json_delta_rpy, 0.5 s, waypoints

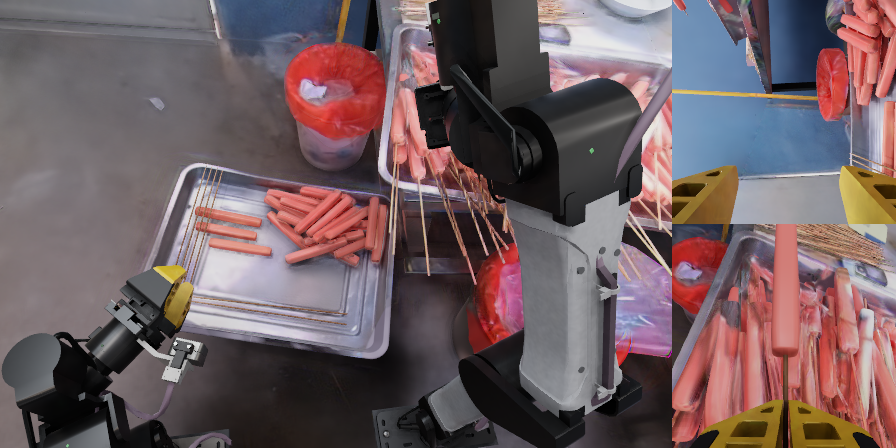R 324 -217 655, 77 -30 -56, -11 -93 35, 1. L 219 152 428, 73 -68 -5, -2 5 -100, 52. Camera -13 -8 995, 47 -11 -87, -12 -99 6

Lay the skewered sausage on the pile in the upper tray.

{"right": {"position": {"x": 5.8, "y": -27.8, "z": -12.6}, "rotation": {"roll": -4.0, "pitch": 2.3, "yaw": -7.4}, "grip": 0.00}, "left": {"position": {"x": 0.0, "y": 0.0, "z": -0.1}, "rotation": {"roll": 0.0, "pitch": 0.1, "yaw": 0.0}}}
